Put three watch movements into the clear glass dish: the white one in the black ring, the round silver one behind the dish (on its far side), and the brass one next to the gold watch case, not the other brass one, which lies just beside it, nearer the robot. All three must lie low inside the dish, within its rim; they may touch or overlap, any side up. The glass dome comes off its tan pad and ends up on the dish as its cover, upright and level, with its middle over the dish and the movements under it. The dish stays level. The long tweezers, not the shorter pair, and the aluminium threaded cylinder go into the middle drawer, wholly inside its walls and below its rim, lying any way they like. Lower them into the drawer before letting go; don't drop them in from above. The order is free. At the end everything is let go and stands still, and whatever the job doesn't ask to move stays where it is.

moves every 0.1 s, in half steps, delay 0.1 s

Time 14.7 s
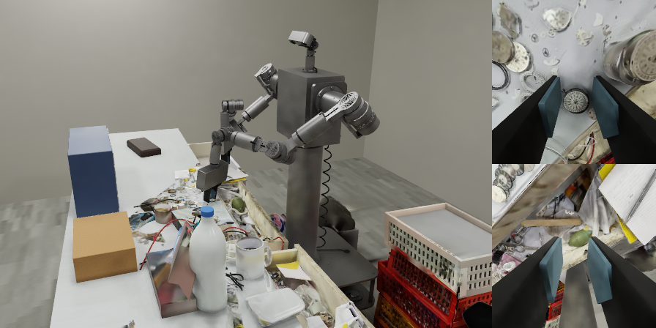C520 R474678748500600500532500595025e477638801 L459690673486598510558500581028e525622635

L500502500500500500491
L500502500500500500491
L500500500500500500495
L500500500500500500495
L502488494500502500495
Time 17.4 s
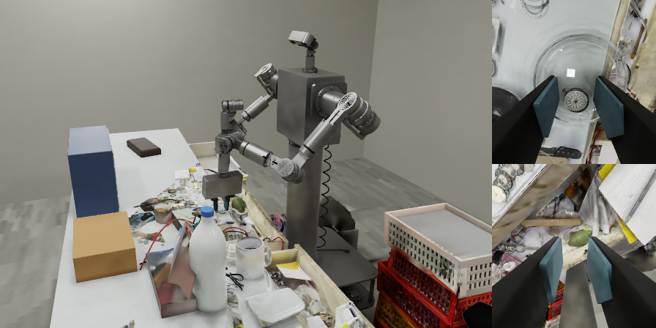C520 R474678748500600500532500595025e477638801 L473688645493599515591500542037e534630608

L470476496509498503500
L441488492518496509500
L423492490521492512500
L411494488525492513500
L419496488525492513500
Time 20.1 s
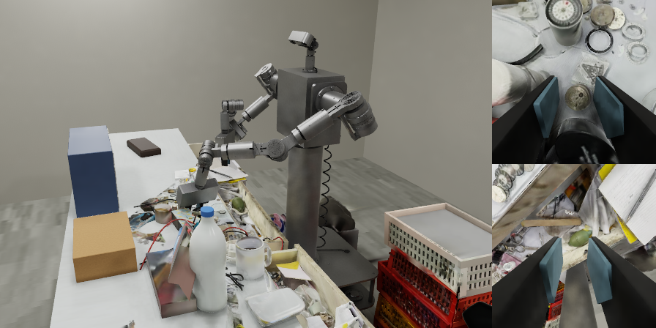C520 R474678748500600500532500595025e477638801 L445689641477588541587500549037e524614613

Le505510493
L502502501500498500495e506510496
L502502501500498500495e506510496
L500502500502500501491
L500500500500502500491
L500500500500500500491
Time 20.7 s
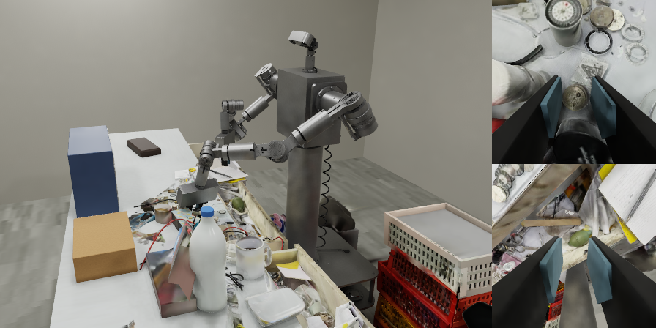C520 R474678748500600500532500595025e477638801 L445689641477588541587500550029e525615613

L500500500500500500491
L500502500500500500495
L500502500500500500495
L504486501500498500495
L506472502500496500505
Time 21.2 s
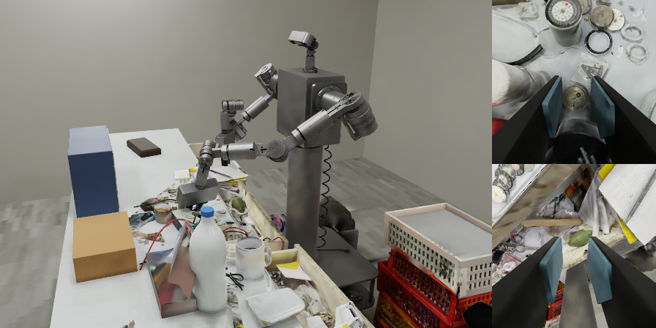C520 R474678748500600500532500595025e477638801 L445687643476588541586500550029e527618612

L527472507499480502500
L550476514499464502500
L579494522500456500500
L588502527500452500500
L578510526502460501500
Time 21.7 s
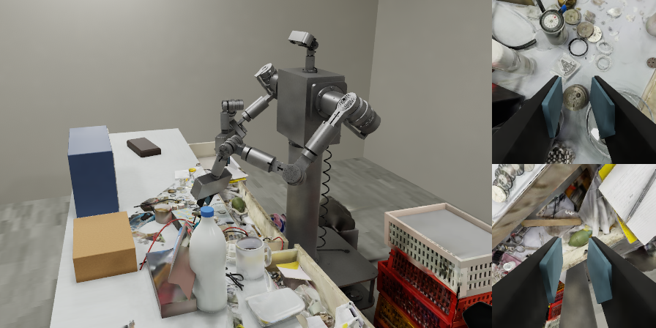C520 R474678748500600500532500595025e477638801 L460682646463588530564501577029e541637606

L566516523503468499500
L540522514501480498500
L514526509500494500500
L506514502
L502504501
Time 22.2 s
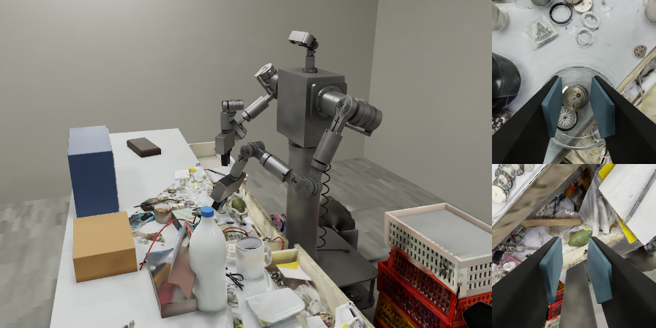C520 R474678748500600500532500595025e477638801 L469687649459588523550500586029e551648608

hold
hold
L500500500500500500514
L500500500500500500507
hold
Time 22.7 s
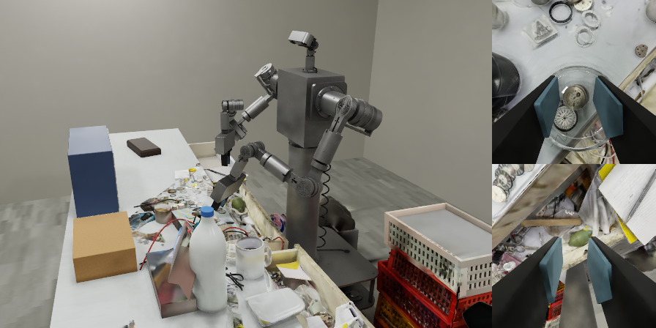C520 R474678748500600500532500595025e477638801 L469687649459588523550500586038e551648608

hold
hold
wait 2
L501486498
L501470498
L482464509502498501500
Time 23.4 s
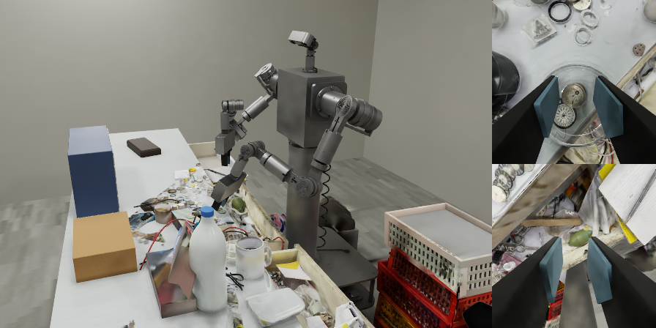C520 R474678748500600500532500595025e477638801 L469685648460588523550500586037e549647610

L462464516
L439478527501496503500
L422494534501494504500
L412498539501494503500
L402496544501496503500
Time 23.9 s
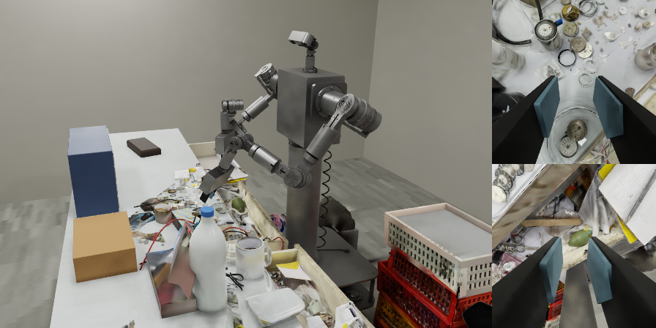C520 R474678748500600500532500595025e477638801 L452680656457587523546499589037e538638617

L404496542501496503500e436426543
L409496542501494503500e438414544
L425504533501496504500
L439514527501496503500
L469524515
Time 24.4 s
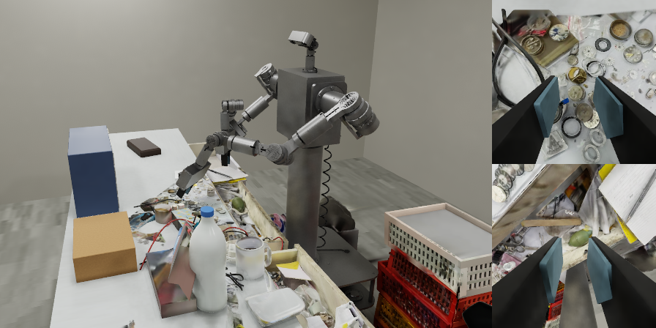C520 R474678748500600500532500595025e477638801 L429683666454586522542499591037e525621629

L494524504
L497514501e494488498
Le496492492
L499500496
hold
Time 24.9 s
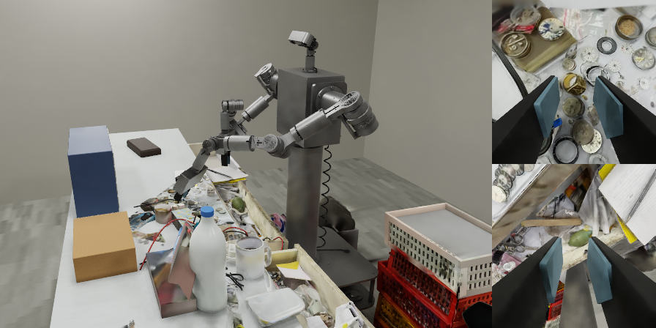C520 R474678748500600500532500595025e477638801 L428685667453586523542499591037e522616633

hold
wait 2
L501508498
L501518498497502501500
L506514496
L513506494
